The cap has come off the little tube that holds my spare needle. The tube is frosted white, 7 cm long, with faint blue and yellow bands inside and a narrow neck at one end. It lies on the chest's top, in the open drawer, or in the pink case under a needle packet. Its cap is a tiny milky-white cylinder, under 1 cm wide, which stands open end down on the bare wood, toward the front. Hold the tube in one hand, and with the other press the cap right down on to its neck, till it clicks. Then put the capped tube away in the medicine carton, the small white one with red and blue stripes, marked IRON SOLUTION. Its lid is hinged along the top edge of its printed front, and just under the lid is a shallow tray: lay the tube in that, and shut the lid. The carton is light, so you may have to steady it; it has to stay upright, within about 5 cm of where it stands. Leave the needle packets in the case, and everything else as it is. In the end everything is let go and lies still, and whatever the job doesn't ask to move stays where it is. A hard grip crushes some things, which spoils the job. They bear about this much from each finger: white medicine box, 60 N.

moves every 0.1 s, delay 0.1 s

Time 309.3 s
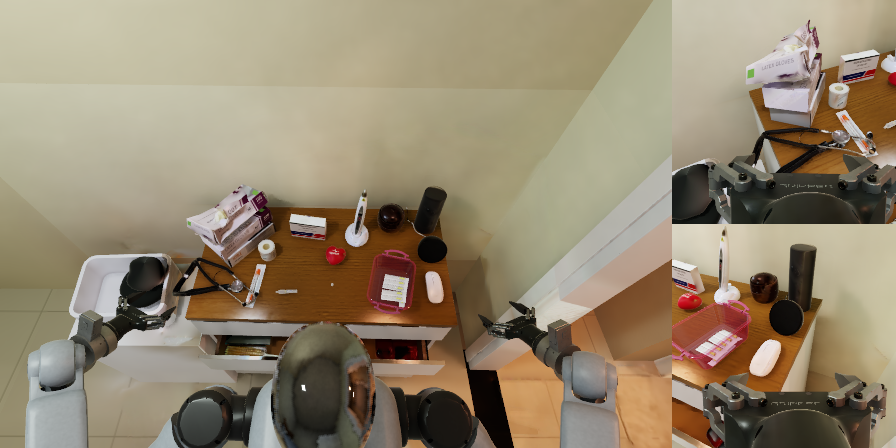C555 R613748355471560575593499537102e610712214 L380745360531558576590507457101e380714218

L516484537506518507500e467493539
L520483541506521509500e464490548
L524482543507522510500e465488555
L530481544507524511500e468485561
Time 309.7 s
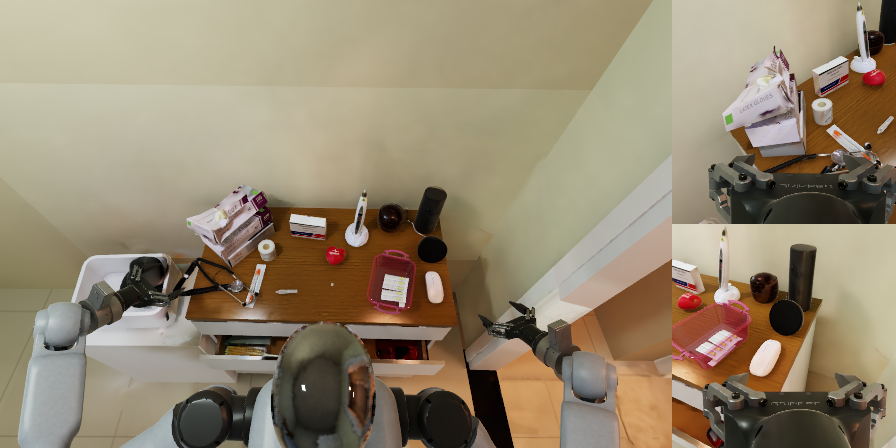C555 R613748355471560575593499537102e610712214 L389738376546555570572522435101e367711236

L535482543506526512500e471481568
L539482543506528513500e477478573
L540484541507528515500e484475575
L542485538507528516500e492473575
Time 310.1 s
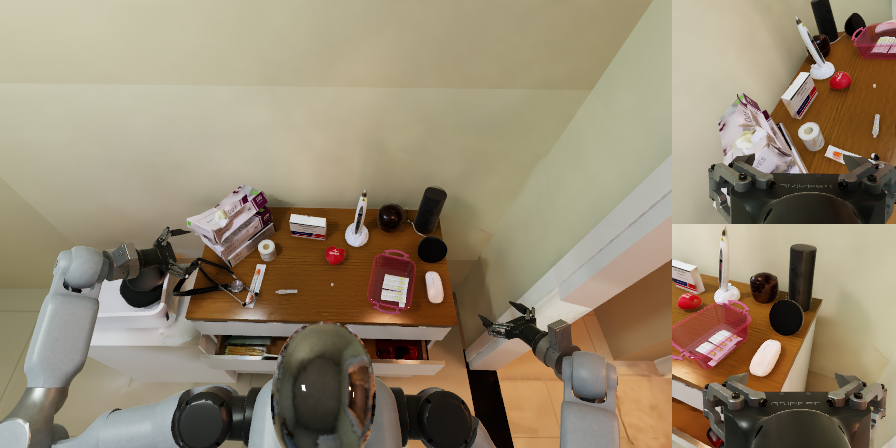C555 R613748355471560575593499537102e610712214 L405730393560559553535541416101e357703265

L544486534506527516500e500471575
L544488532505527517500e508470573
L541489529505526517500e515468569
L539490526505524517500e520469563
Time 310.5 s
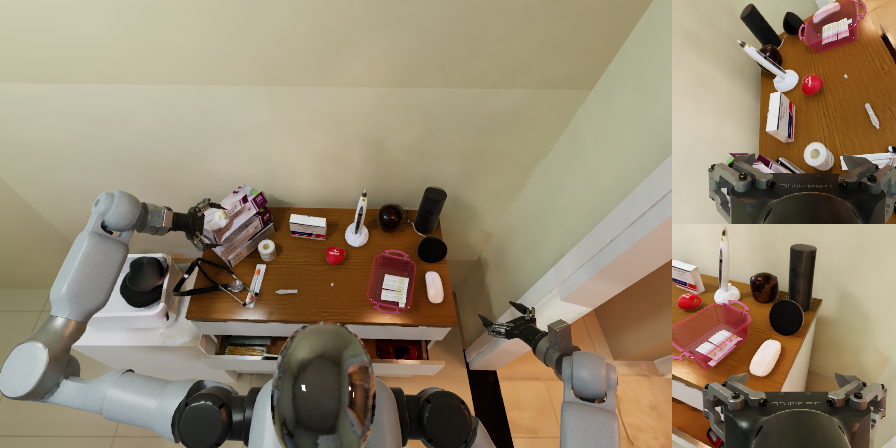C555 R613748355471560575593499537102e610712214 L425725406562571533486551415101e358690296

L535492523505522517500e524472556
L534492520505520516500e527474549
L529493518505517514500e527476541
L525494515504515512500e526479534
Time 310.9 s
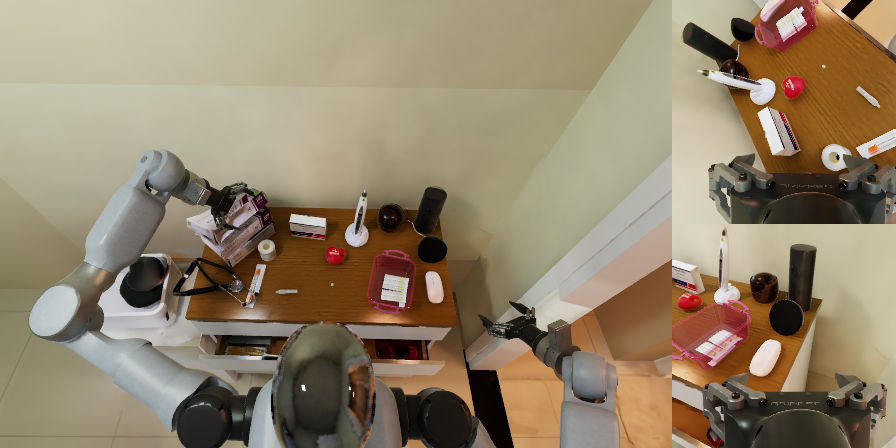C555 R613748355471560575593499537102e610712214 L441722415552583520448549430101e368679319

L519496511502512510500e522484527
L513496508502508508500e517488519
L506497506502504505500e509493510
L502499503e504498503
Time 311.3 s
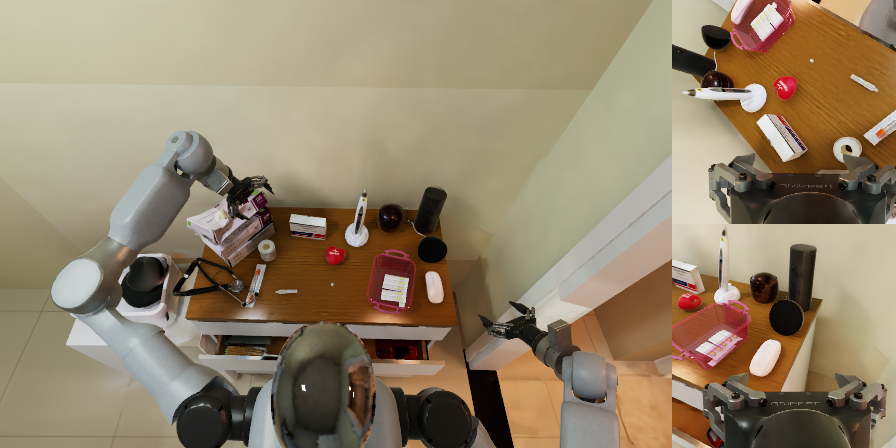C555 R613748355471560575593499537102e610712214 L449720419543589516432544441101e376673329

hold
hold
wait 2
L502505502498499500500e504499504
L509518507493494501500e514496515
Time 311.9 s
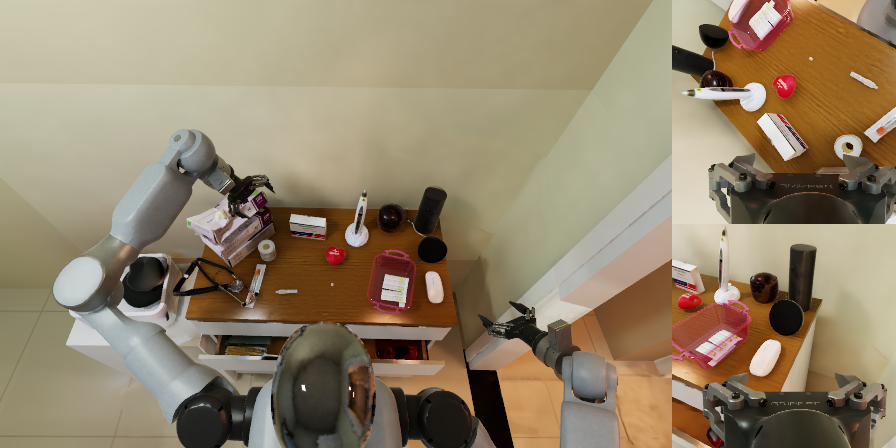C555 R613748355471560575593499537102e610712214 L449720419543589516431543442101e378672331

L517536514487488503500e528493528
L522550519483484506500e543492539
L522558523482479510500e555494544
L521561526484475513500e565497544
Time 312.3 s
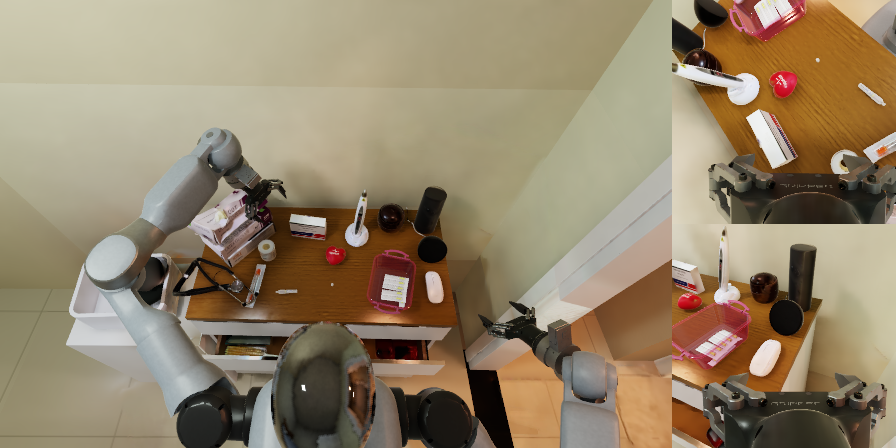C555 R613748355471560575593499537102e610712214 L457736425534594505442525423101e391669342

L520558527488475515500e571500540
L517549528492476516500e573504533
L516538527497478516500e570507525
L514526524501481514500e560508516
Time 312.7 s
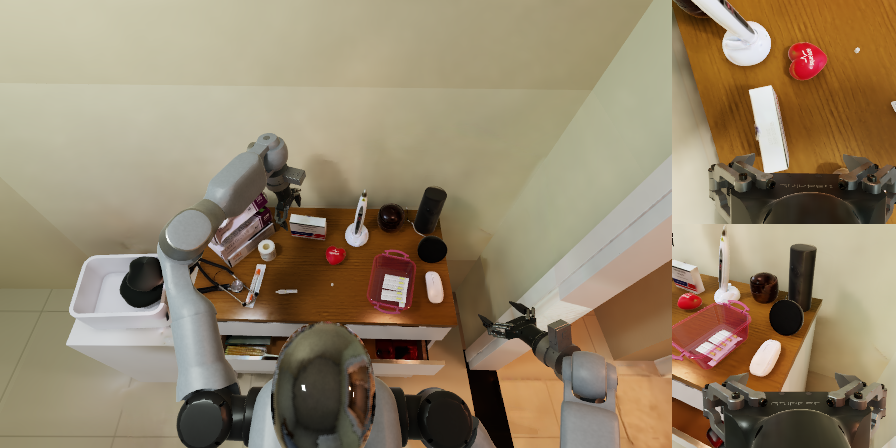C555 R613748355471560575593499537102e610712214 L468758435513599497469501405101e419670357

L512515519502487511500e546507510
L506507513502492507500e528506505
L501502507502496502500e510502501
L498500503
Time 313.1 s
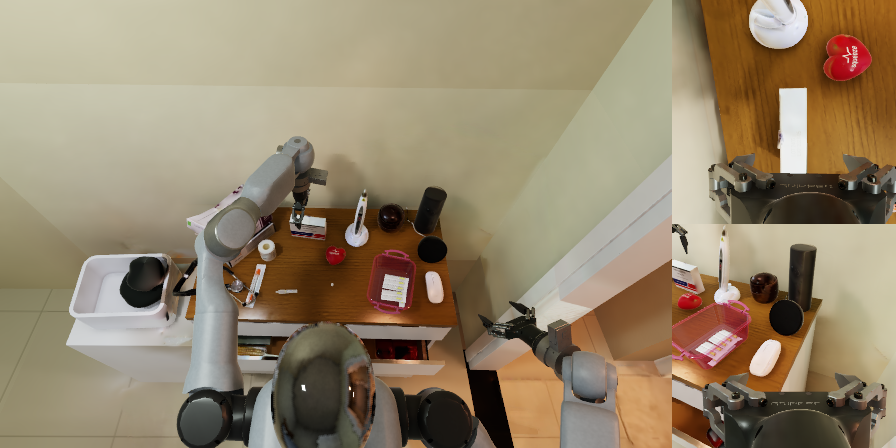C555 R613748355471560575593499537102e610712214 L473765441500600500485500401101e437672361

L498499501
hold
hold
L499504501500500500483
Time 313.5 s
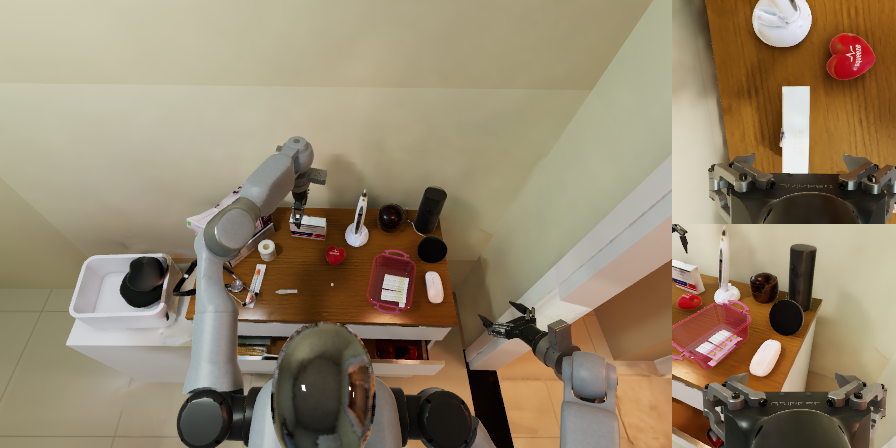C555 R613748355471560575593499537102e610712214 L473765441500600501486501401101e437672361

L498509501500499500483
L498513501500499500470
L498513501499500500479
L498509500499500500487
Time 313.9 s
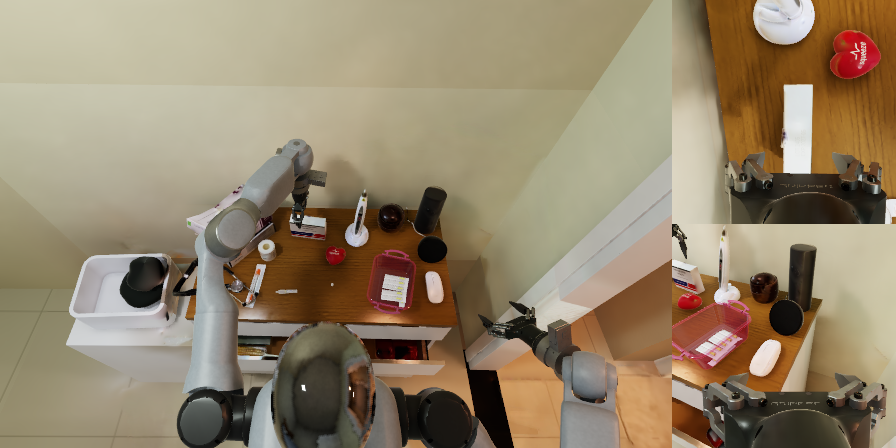C555 R613748355471560575593499537102e610712214 L472768441500600501486501401075e437674362

L499507500500500500481
L500506500500500500483
L500507499500500500488
L499507500
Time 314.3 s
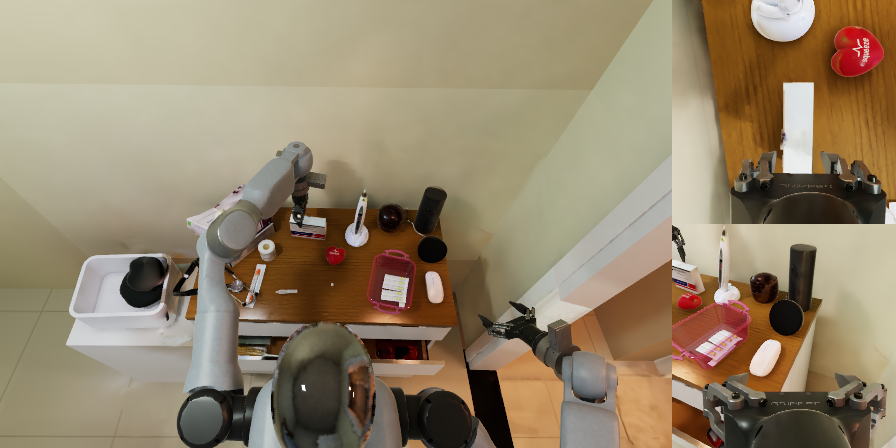C555 R613748355471560575593499537102e610712214 L472771442500600501486501401052e437675362

L499505500
L499505500500500500493
L500505500500500500493
L499505499500500500495
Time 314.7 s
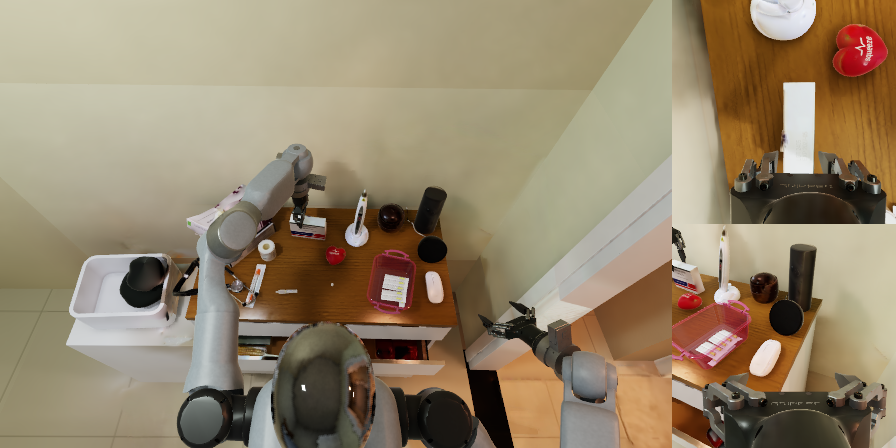C555 R613748355471560575593499537102e610712214 L472772442500600501486501401047e437676362

L499504500500500500477
L499502500500500501478
L500501500500500501486
L500501500500500500489
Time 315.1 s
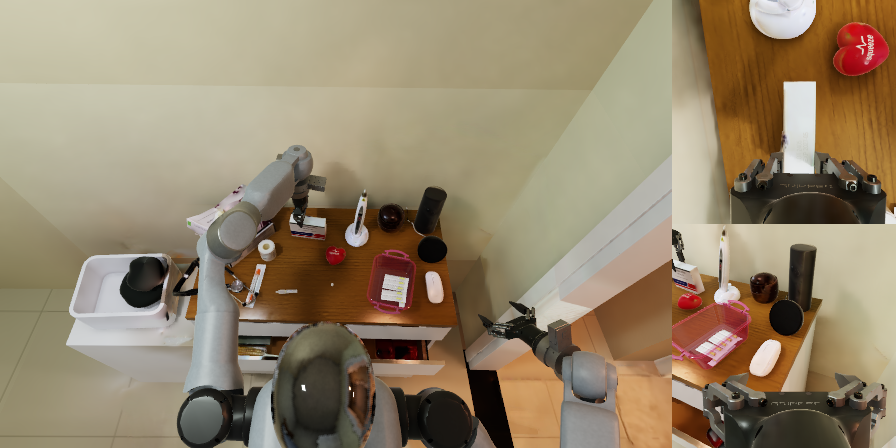C555 R613748355471560575593499537102e610712214 L472773442500600501486501401034e437676362

L499501500500500500489
L499501500500500500489
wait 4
L499499498500502500490
L499498496500504500490
L498498493499508500490
L498497491499511500490
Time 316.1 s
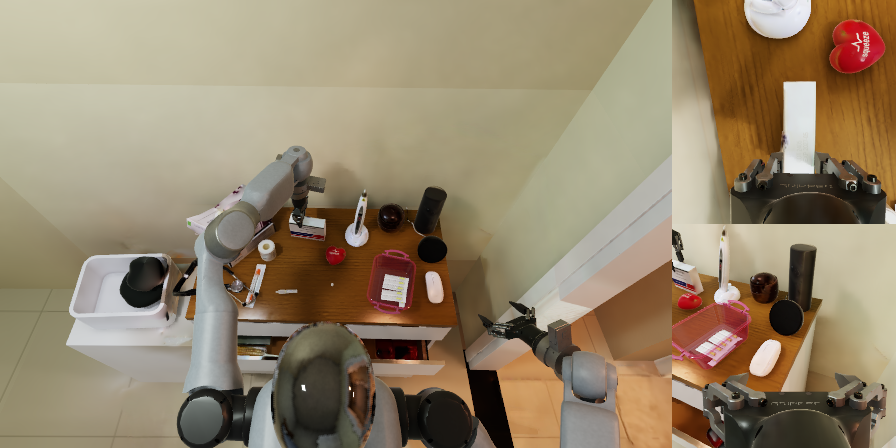C555 R613748355471560575593499537102e610712214 L472773441500600501481501402034e435676362

L499497494500507500490
L500498495500505500490
L499499495500506500490
L498498496500507500490
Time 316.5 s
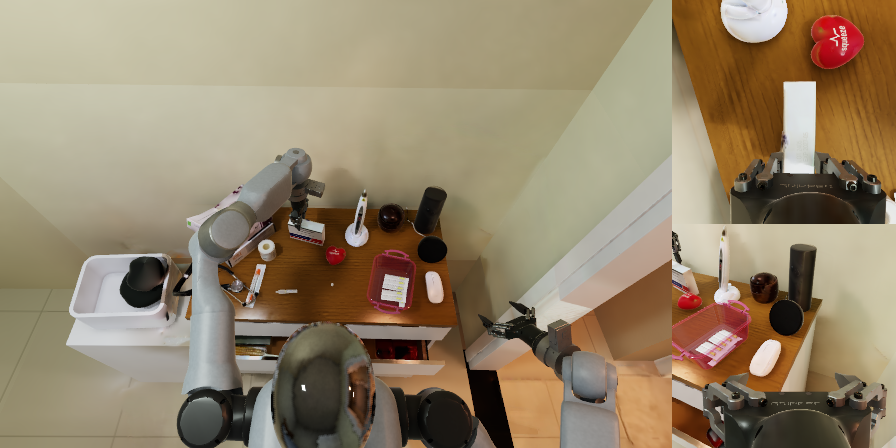C555 R613748355471560575593499537102e610712214 L471773438500600500471500404034e433674361

L498498496500506500490
L499500496500505500490
L499501496500505500490
L499500497500503501490
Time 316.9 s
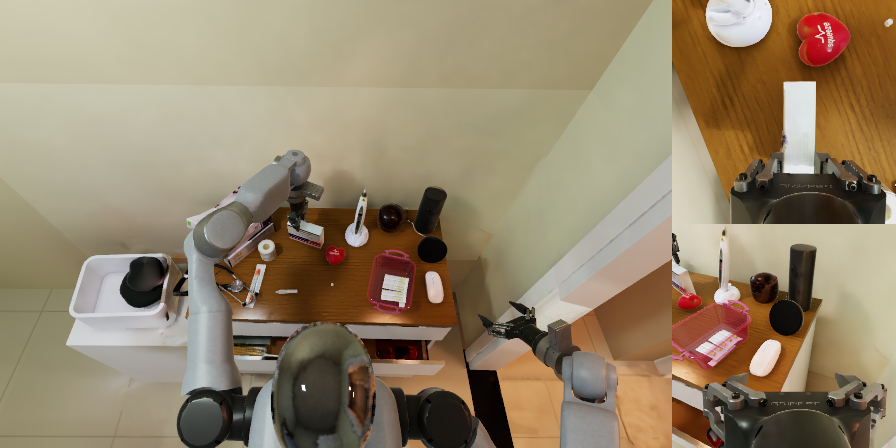C555 R613748355471560575593499537102e610712214 L470773437501600501463501407034e431672361

L499500498
hold
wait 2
R499500502e503499502
R496499509500497499500e510496508
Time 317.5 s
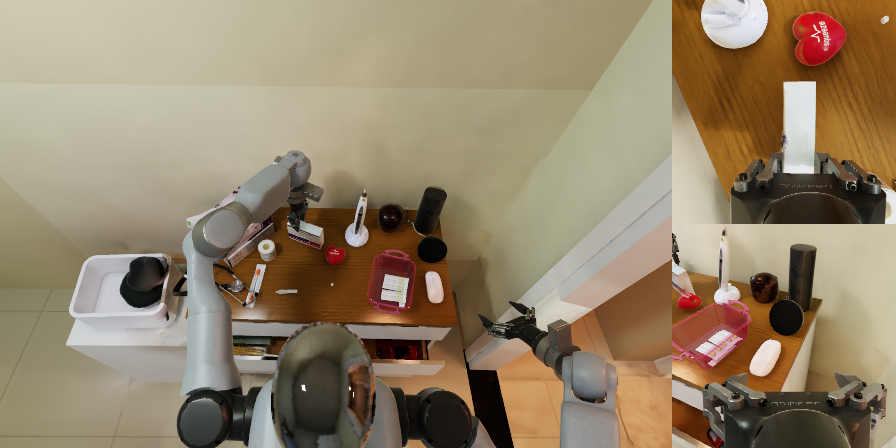C555 R613748356471560575593499537102e611711214 L470773436500600501461501408034e431672360

R489498519500493498500e520491518
R483498528501491497500e528487527
R477498535501489497500e533484536
R468499540500487497500e536482546
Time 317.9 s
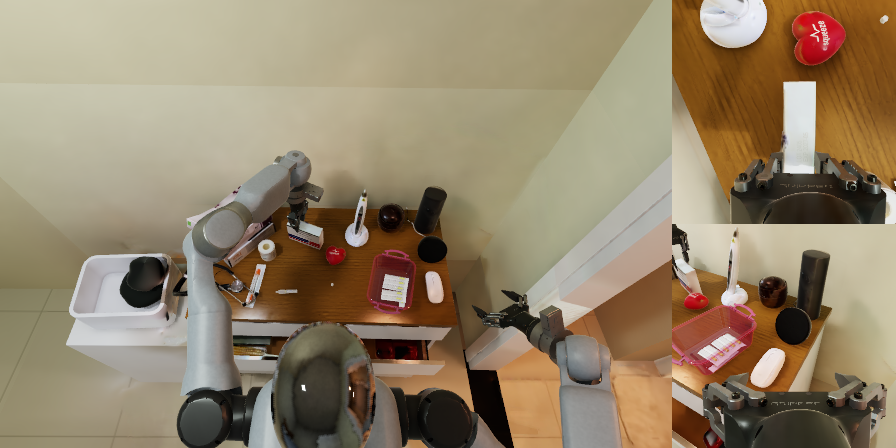C555 R608747365466560572589496546102e619708223 L470773436500600501461500408034e431672360

R460501545500485498500e537482556
R450502547501483498500e534483564
R442505547501483499500e530484570
R432508544501483500500e523487575
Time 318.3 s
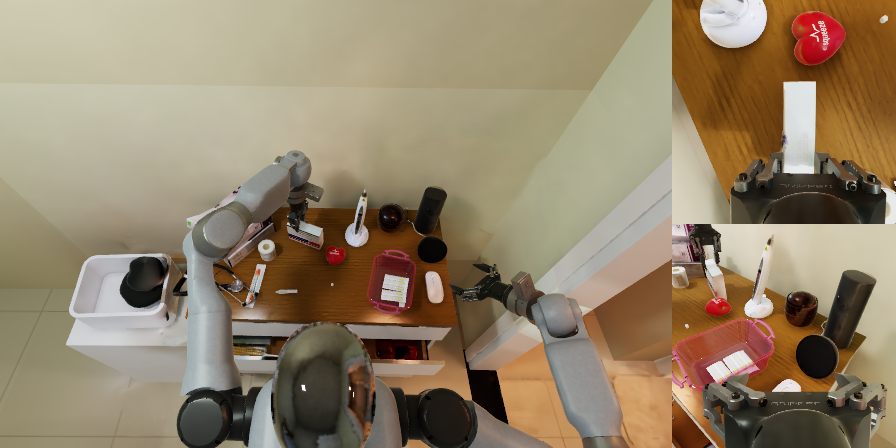C555 R590748383452560564577493564102e633701246 L470773436500600501461500408034e431672360

R426510539501483501500e516491578
R420511533500483503500e509495579
R418512527500484503500e502498577
R419512520500485503500e495502572
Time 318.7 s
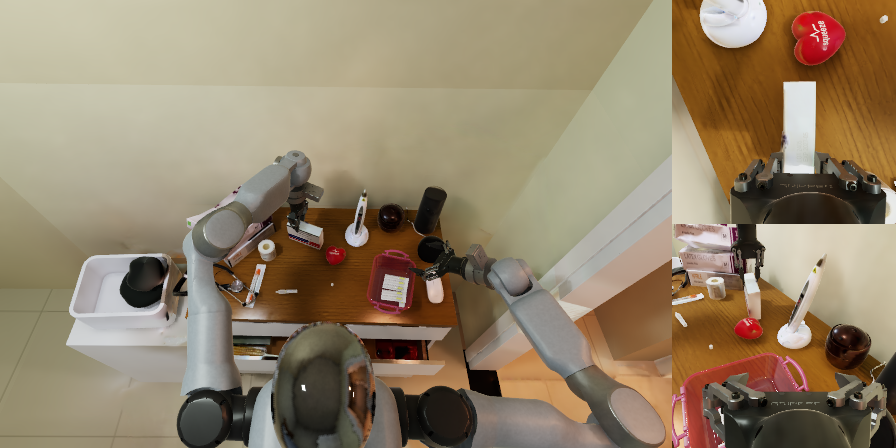C555 R559751399437558552559493580102e639697277 L470773436500600501461500408034e431672360

R424512512499486504500e491504564
R432511507499489504500e488505555
R444508504499491503500e488505544
R458507500499493503500e489505532
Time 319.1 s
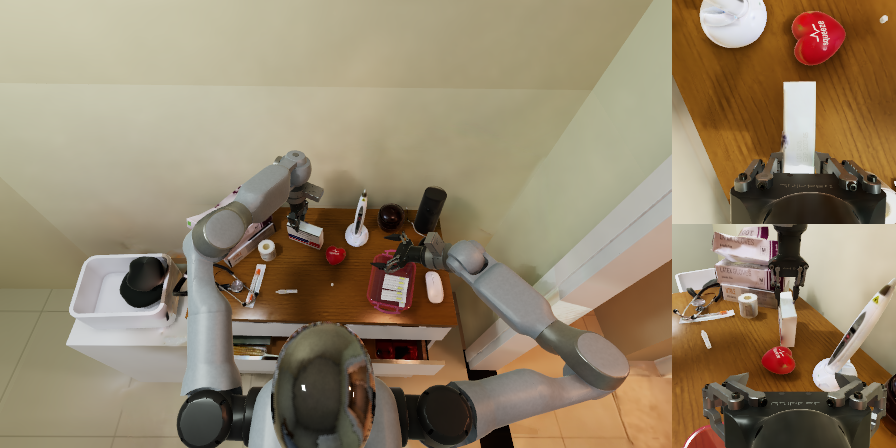C555 R530755404426554539544496590102e636699301 L470773436500600501461500408034e431672360

R475504501500496502500e493504518
R491502501e497502507
R498500501
hold
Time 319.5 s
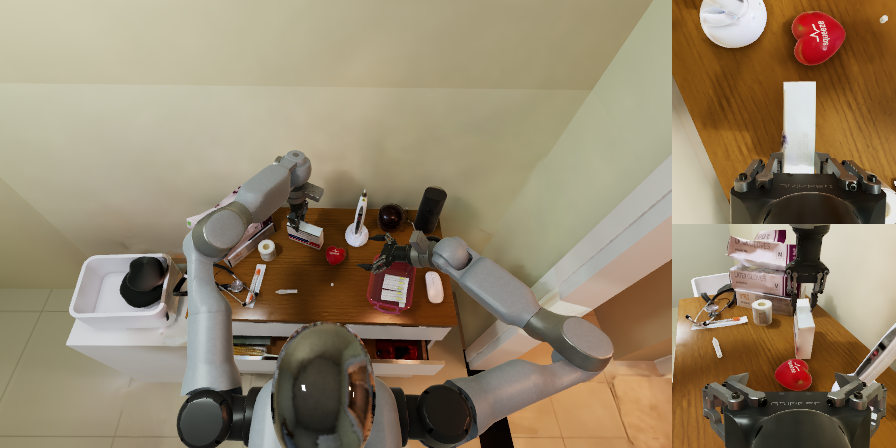C555 R521757404423553535540498592102e633700309 L470773436500600501461500408034e431672360

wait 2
R494501503500500501500e498500506
R480507510499499503500e491498522
R464517518497498505500e480496541
R455525526497498505500e469492555
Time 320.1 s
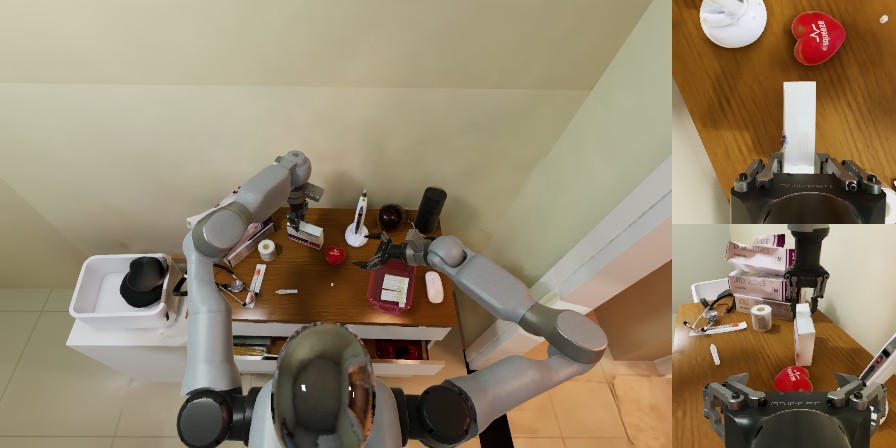C555 R515758408420550534539500592102e630699315 L470773436500600501461500408034e431672360

R454530531498498503500e460487560
R458531535e454484558
R466528536501501498500e454483549
R477521532503502498500e460484536
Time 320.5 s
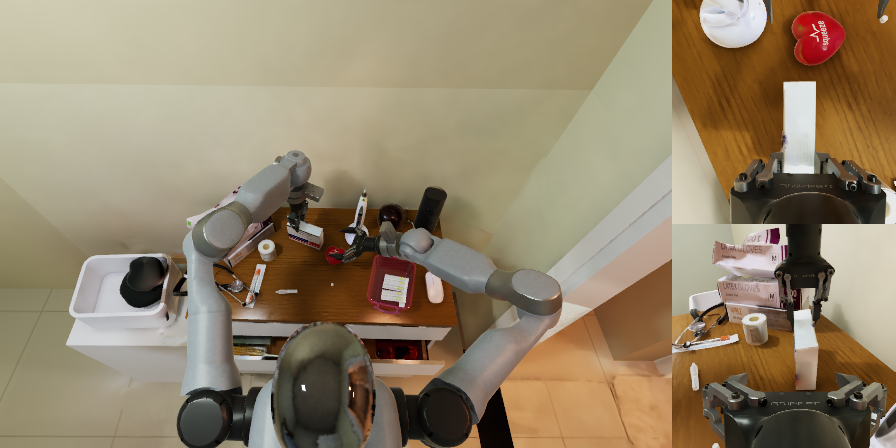C555 R496768420417546532537504593102e616695337 L470773436500600501461500408034e431672360

R488514520503501498500e474489521
R498507509e489495508
R501502503
hold
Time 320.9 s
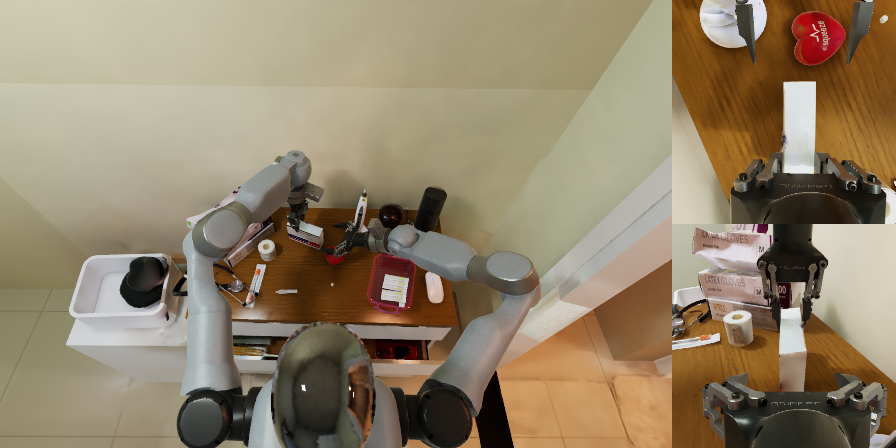C555 R491772427418547534538500592102e606691346 L470773436500600501461500408034e431672360

hold
hold
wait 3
R494502502500500500478 L500500500501500499519
R488504504500499500477 L500500500501500499519
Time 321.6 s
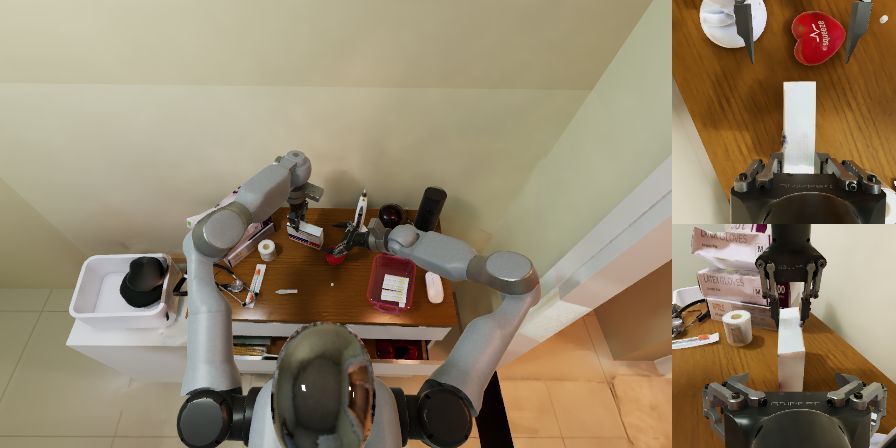C555 R491773428418547534539500592099e605691346 L470773436500600501461501408036e430671360

R484506505500499500464 L500500500507500497521
R484505506500500500476 L500499501513500495510
R490503504500500500486 L500498495508501496505
R492502503500500500480e490496506 L504500493509501495500
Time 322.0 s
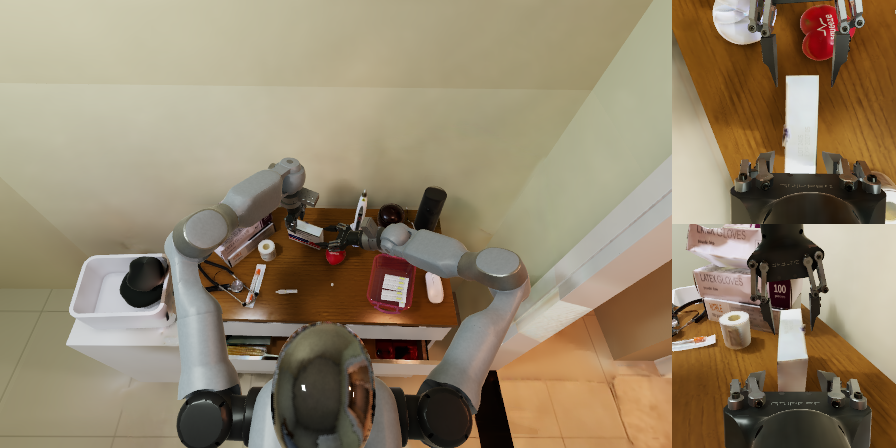C555 R485775430418547534538500593063e601692350 L469773437504599512462512408057e421667357

R492502504500500500483e489495507 L503498498514500494500
R494503502500499499489 L500498494509501496500
R499502501500500500460 L504500493508502496500
R501501501500501500460 L502497499513500495500
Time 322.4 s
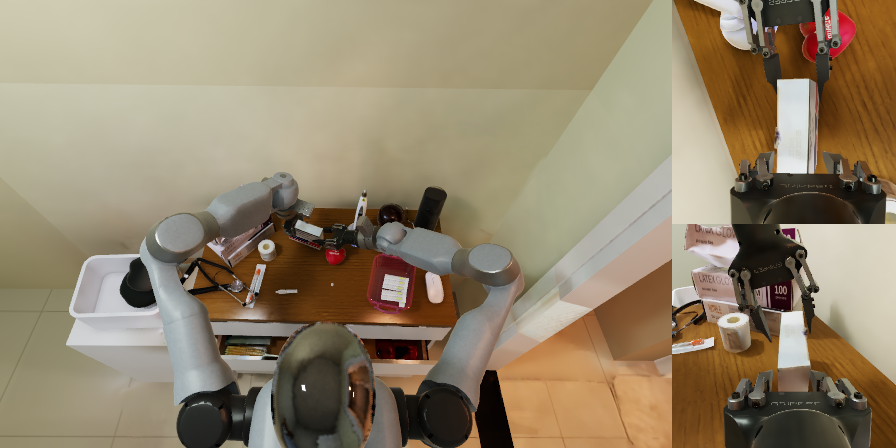C555 R483775431418547533538500593040e598691352 L470773436511596526463528411058e411664352

R500501500500500500466 L499498494508500496500
R500501499500500500466 L502501489
R501501499500500500466e497494502 L501499495
Re496494502 L500499495
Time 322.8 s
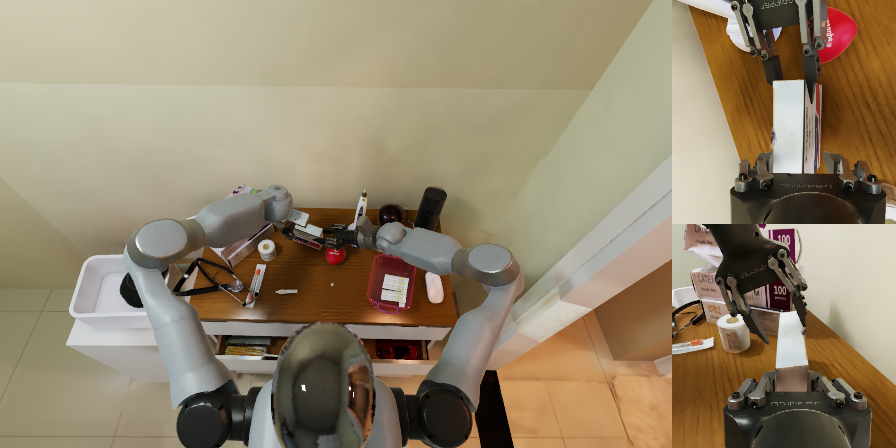C555 R483775431418547533538500593035e598691352 L469773435514593535465538414058e404664349

L499499494
L499500494
L498501494
L499502494
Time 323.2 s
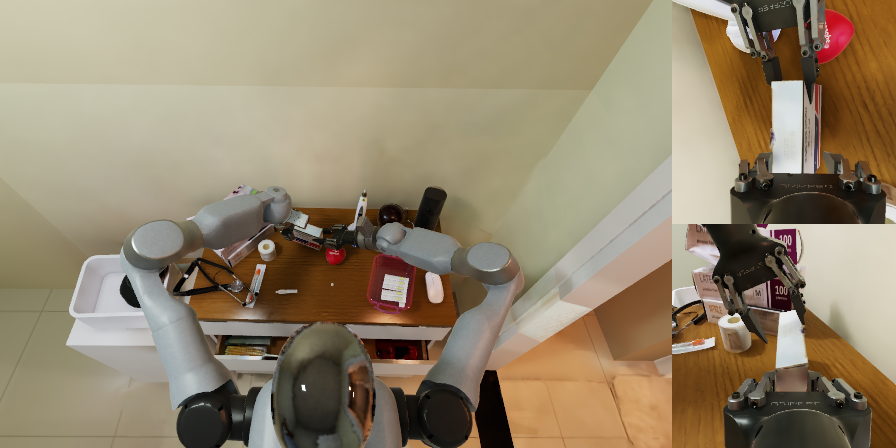C555 R482775430418547533537500593035e597690352 L469773434515592536465539415059e403664348

L499502495
L499503495
L499503495
L499503495
L499503496
L499503496
L499503495
L499501495503500499500
L499498495507500497500
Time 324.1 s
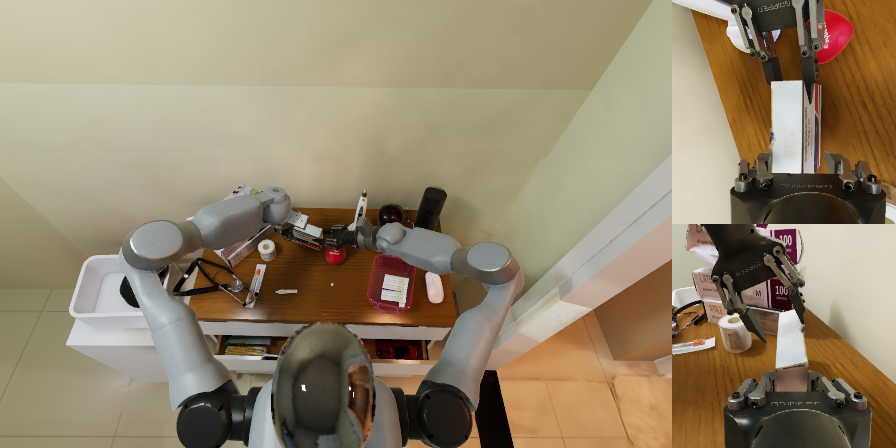C555 R482775430418547533537500593035e597690352 L469772434515592537465540415060e401664347

L499497494510500496500
L500498494513500495500
L500498494515500493500
L500499492516501493500
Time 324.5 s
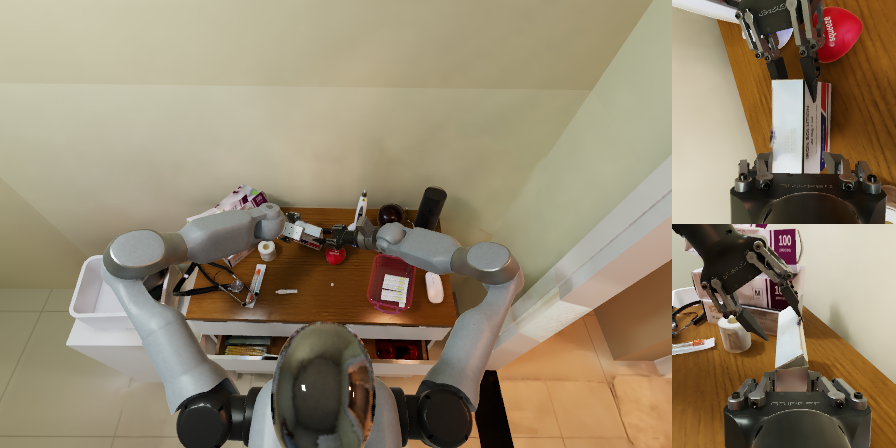C555 R482775431418547533538500593035e597690352 L468770434521582553469557424060e393666342

L500499491516501493500e477511485
L501500490516501493500e481512487
L501500489515501493500
L500501489514500493500
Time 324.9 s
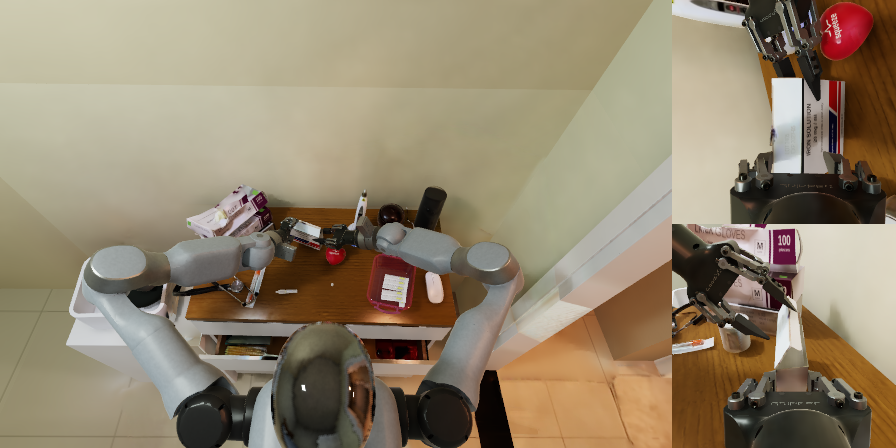C555 R483775431418547534538500593035e597690352 L468769433529563572475577442060e383672337

L500501489513500494500
L500502489513500494500e491518495
L499503490512500494500e494516498
L498505490511501495500
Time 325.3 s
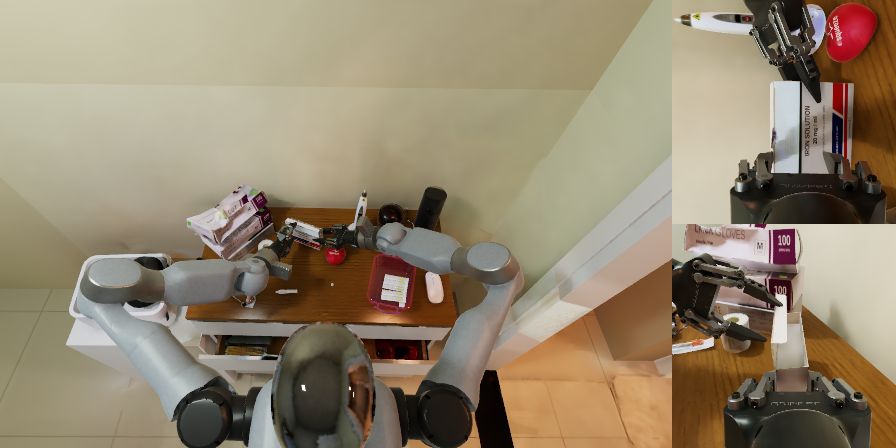C555 R483775431418547534538500593035e597690352 L468768431534544583483590459060e378680334

L497505491508500496500
L496504491506499497500
L498501493504500499500
L498500494e501495501
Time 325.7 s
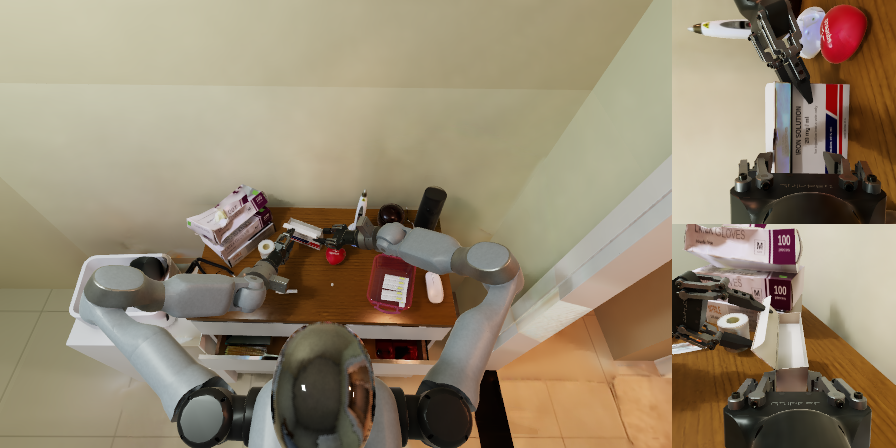C555 R483775431418547534538500593035e597690352 L466770427536533587487594470059e376686333

L498497496e502491501
L499497496
L499497495
L499497496
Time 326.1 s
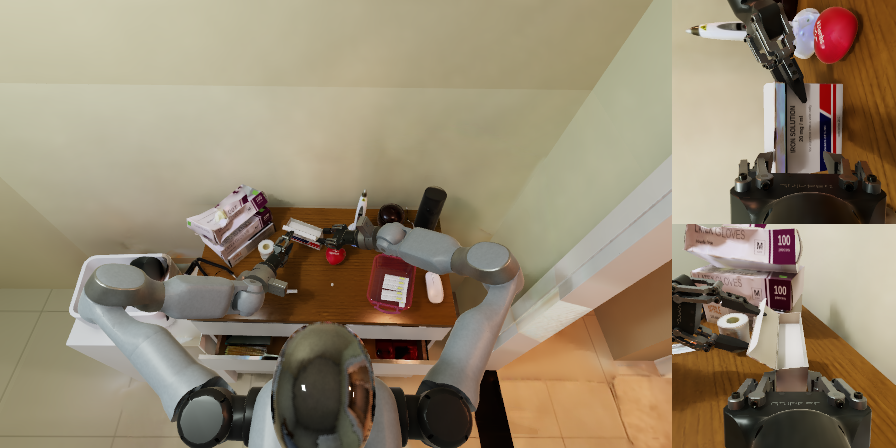C555 R483775431418547534538500593035e597690352 L466771426536533588487594470059e376685334

L500496498
L500496500e502495501
L500496500e502495501
L501496500
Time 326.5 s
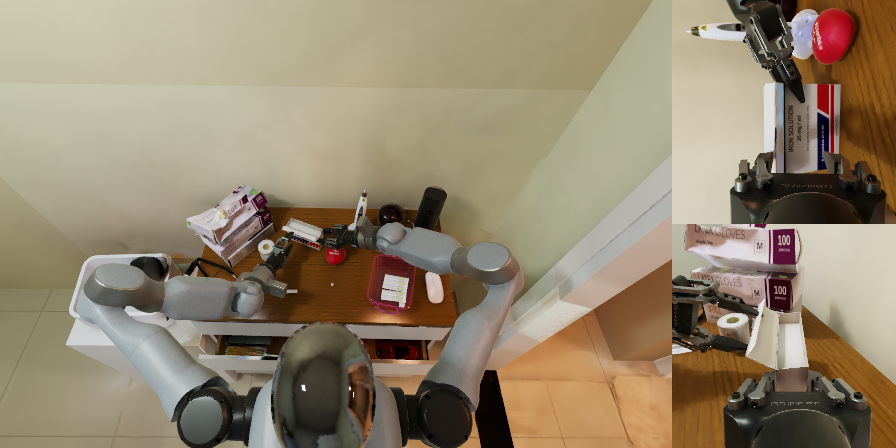C555 R483775431418547534538500593035e597690352 L465771425536533588487594470059e376684334

L500496500
L500497501
L500498501
hold
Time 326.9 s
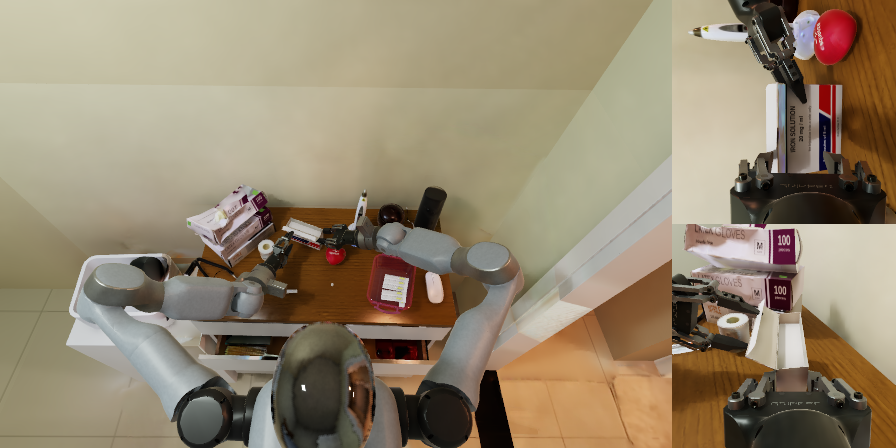C555 R483775431418547534538500593035e597690352 L465770425536532588487595470059e377684334

hold
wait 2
R499500500500500500518 L500496498
R499500500500500500518 L499493496
R503495498499500500515 L496486492
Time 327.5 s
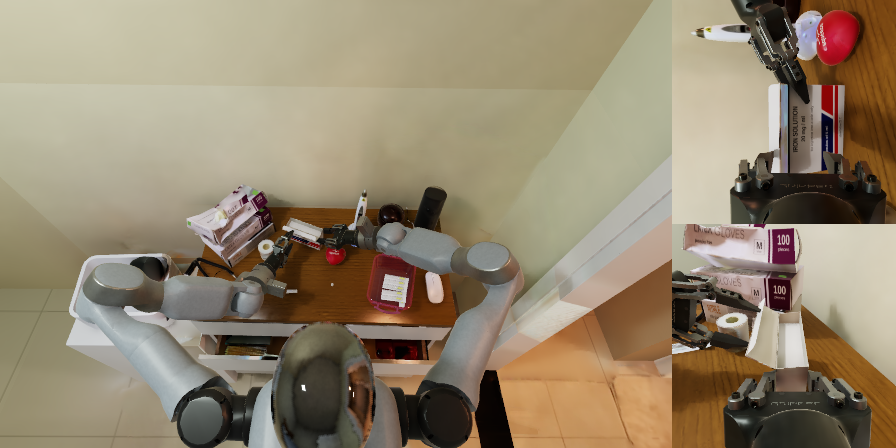C555 R483776431418547534538500592041e597690352 L465769425536532588487595471059e376683333

R504488495499499501505 L495481488
R512478494 L497481488492500500486e495471483
R517473491 L500486488484500500486e499460482
R516474492501500501485 L504480491484501501477
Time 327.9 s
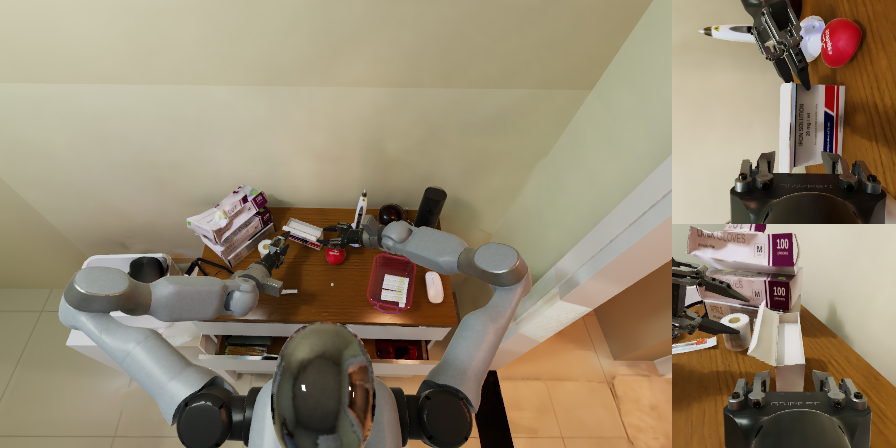C555 R488771429419548533538501592051e601687349 L463763420535540585488592462051e374675327

R511479492501500501485 L505483490483501501484
R504489494500499500489 L508482492483500501481
R499494497 L511480495484500501488
R497497498 L507486500492501500493e512476498
